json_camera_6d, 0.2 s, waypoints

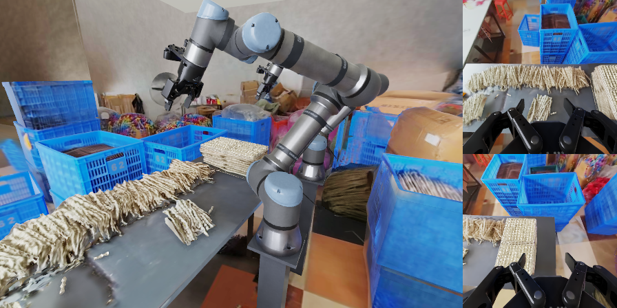R 173 -346 1302, -43 75 50, 49 -27 83, 88. L -186 -156 707, -46 73 51, 51 -26 82, 88. Camera 524, 1 -94 -33
{"right": {"position": [0.173, -0.346, 1.302], "rotation": [-0.762, -0.597, 0.251, 0.487, -0.273, 0.829], "gripper": 0.088}, "left": {"position": [-0.186, -0.156, 0.707], "rotation": [-0.729, -0.638, 0.249, 0.508, -0.260, 0.821], "gripper": 0.088}}

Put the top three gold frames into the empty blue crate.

{"right": {"position": [0.172, -0.342, 1.305], "rotation": [-0.762, -0.594, 0.258, 0.480, -0.249, 0.841], "gripper": 0.066}, "left": {"position": [-0.184, -0.155, 0.712], "rotation": [-0.721, -0.639, 0.266, 0.522, -0.251, 0.815], "gripper": 0.088}}
